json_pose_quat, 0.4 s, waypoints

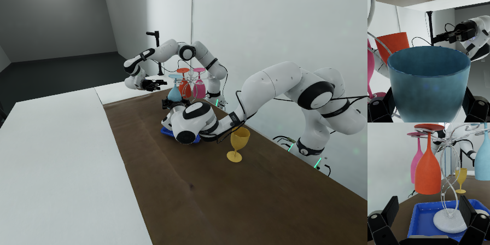R 529 -352 216, -52 84 11, 84 53 -7, 87. L 584 -100 242, -37 -93 -2, 92 -37 10, 79. Camera 936 569 616, -43 -69 -58, -85 53 -1
{"right": {"position": [0.529, -0.352, 0.216], "rotation": [0.664, -0.343, -0.570, -0.341], "gripper": 0.087}, "left": {"position": [0.584, -0.100, 0.242], "rotation": [0.423, 0.611, 0.370, -0.557], "gripper": 0.079}}

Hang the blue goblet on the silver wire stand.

{"right": {"position": [0.528, -0.352, 0.216], "rotation": [0.664, -0.341, -0.572, -0.341], "gripper": 0.088}, "left": {"position": [0.589, -0.089, 0.235], "rotation": [0.410, 0.626, 0.361, -0.557], "gripper": 0.039}}
